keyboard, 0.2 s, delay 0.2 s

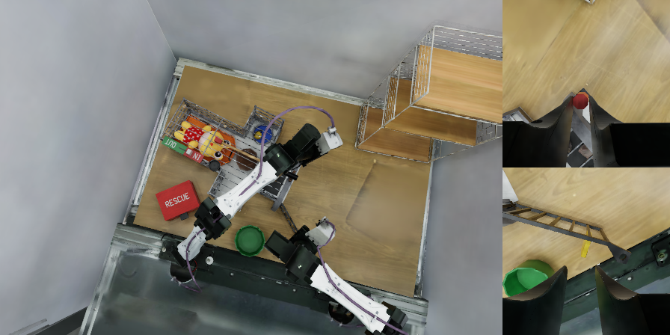R 160 968 -72, 30 91 30, 72 -1 -70, 34. L 222 951 244, 71 65 27, 36 -1 -93, 18. Camera 1117, 0 98 19, 100 0 0

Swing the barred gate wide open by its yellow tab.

R> d2 r5 w11 i2 q8 L> d1 f4 w1 x6
